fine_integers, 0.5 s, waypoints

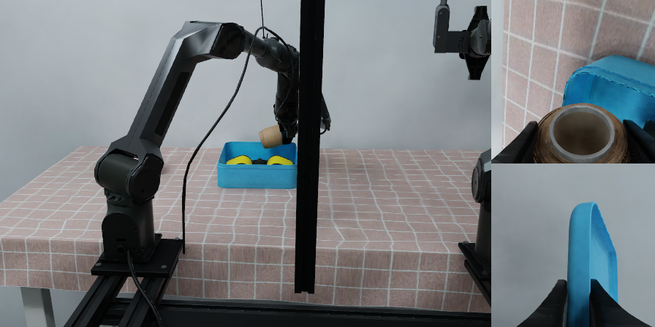R 394 -352 308, 97 -15 -17, 17 -2 98, 10. L 475 40 93, 54 6 -84, -83 -15 -54, 44. Camera -735 57 419, 95 6 -32, 6 -100 -1
39375,-35172,30781,14098,12159,10194,1004,47469,3964,9281,-20487,17278,-5428,4438

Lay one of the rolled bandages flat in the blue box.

39385,-35136,30790,14153,12220,10275,52,47653,3598,4904,-20491,17202,-5812,3324
